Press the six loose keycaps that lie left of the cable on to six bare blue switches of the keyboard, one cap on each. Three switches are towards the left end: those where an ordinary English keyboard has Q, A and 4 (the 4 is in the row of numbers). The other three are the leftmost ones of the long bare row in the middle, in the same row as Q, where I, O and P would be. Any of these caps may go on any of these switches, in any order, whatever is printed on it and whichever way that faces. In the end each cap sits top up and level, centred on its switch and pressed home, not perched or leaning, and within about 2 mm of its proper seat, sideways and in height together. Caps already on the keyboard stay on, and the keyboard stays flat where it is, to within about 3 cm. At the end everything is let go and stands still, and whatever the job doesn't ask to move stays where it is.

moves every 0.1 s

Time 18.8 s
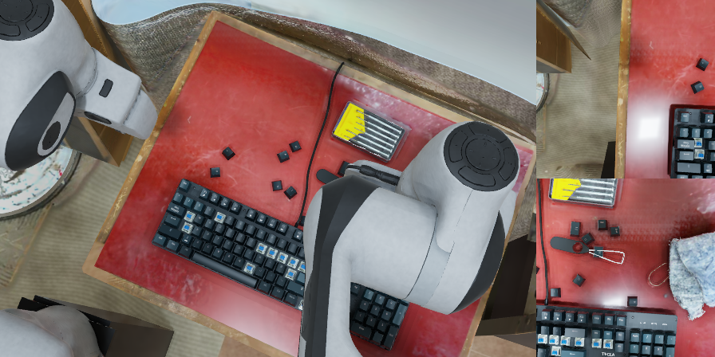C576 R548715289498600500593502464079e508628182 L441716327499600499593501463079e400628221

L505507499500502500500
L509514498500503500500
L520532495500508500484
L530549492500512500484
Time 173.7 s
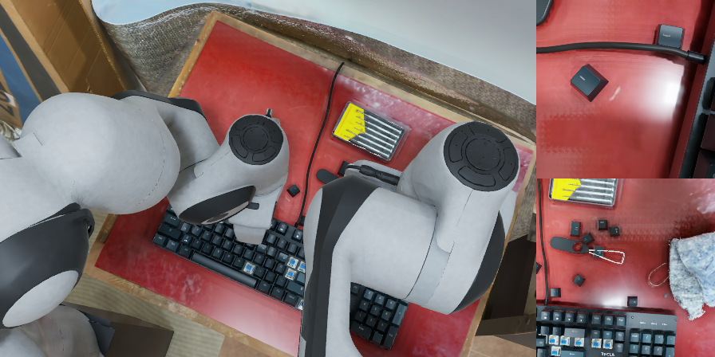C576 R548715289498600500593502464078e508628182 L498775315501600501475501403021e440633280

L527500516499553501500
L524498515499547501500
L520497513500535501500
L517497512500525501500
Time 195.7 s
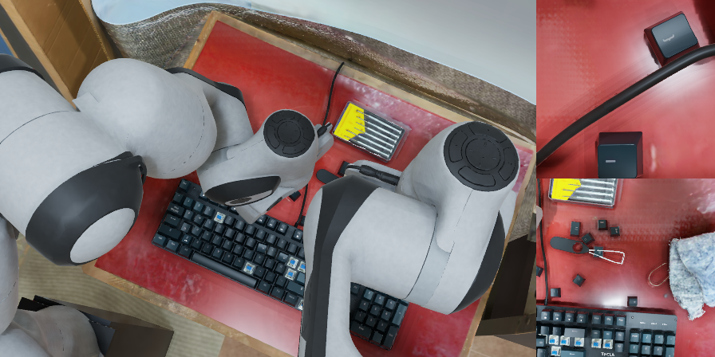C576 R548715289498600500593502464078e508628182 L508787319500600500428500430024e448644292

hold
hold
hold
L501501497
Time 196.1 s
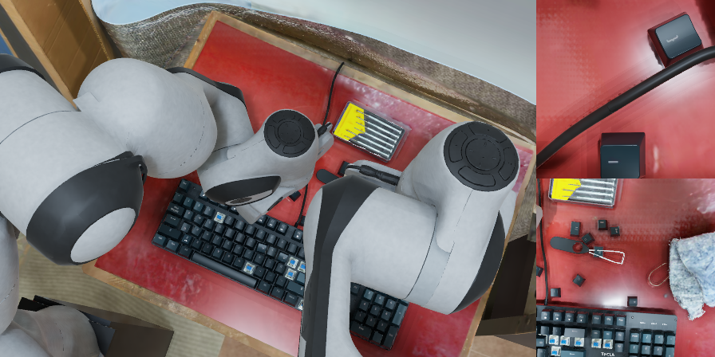C576 R548715289498600500593502464078e508628182 L508787319500600500429500430024e448644292

L503500496
L504500494
L505500493
L505499493
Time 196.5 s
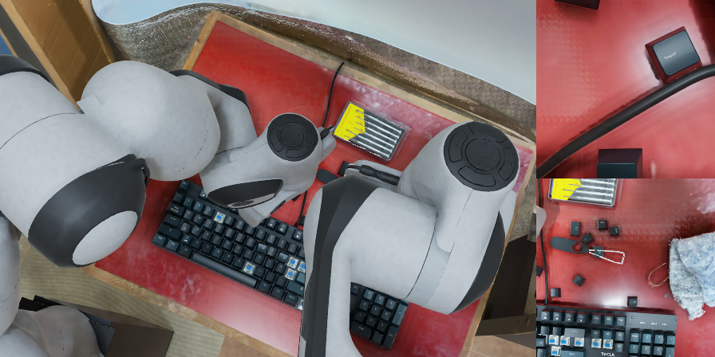C576 R548715289498600500593502464078e508628182 L509788318500600500429500430024e449645292

L505499493
L504499495
L504499496
L502499498
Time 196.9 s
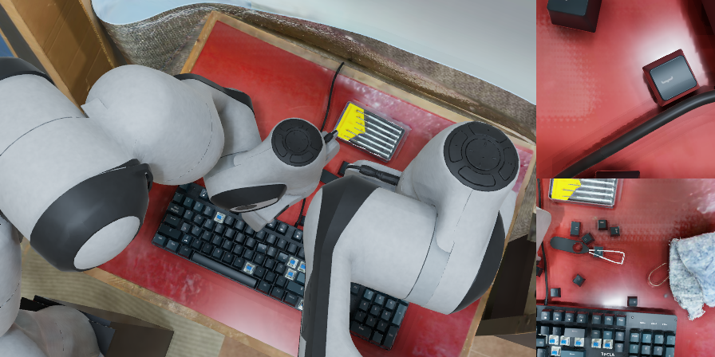C576 R548715289498600500593502464078e508628182 L510787316500600500429500430024e450645291

hold
hold
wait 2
L500500500500500500495
L500499500500500500495
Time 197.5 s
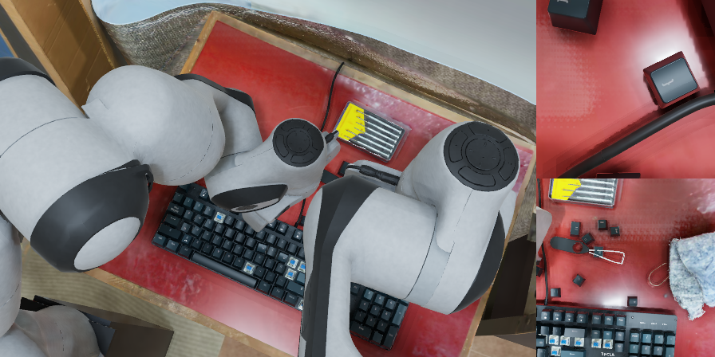C576 R548715289498600500593502464078e508628182 L511787316500600500429500430019e450645291

L500499500500500500495
L500499500500500500495
L500499500500500500495
L500499500500500500495
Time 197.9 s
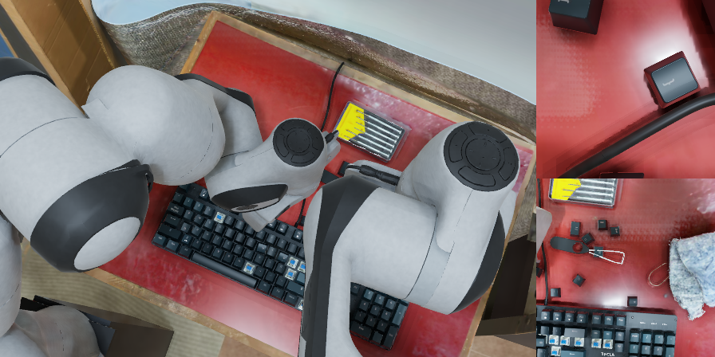C576 R548715289498600500593502464078e508628182 L511787316500600500429500430014e450645291

L500499500500500500495
L500500500500500500495
L498498500500500500508
L496496500
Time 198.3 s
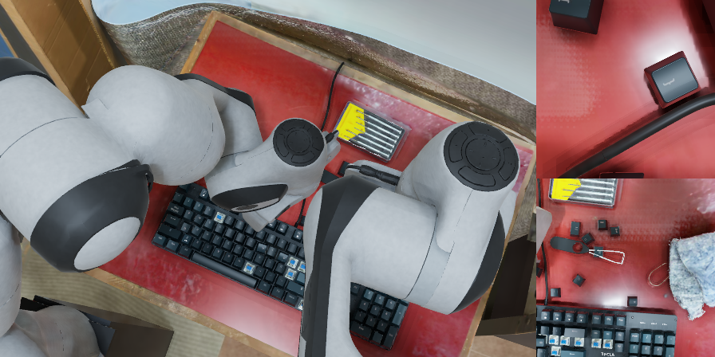C576 R548715289498600500593502464078e508628182 L511787316500600500429500430014e450644291

L492492500
L488488500
L488484500
L488480499
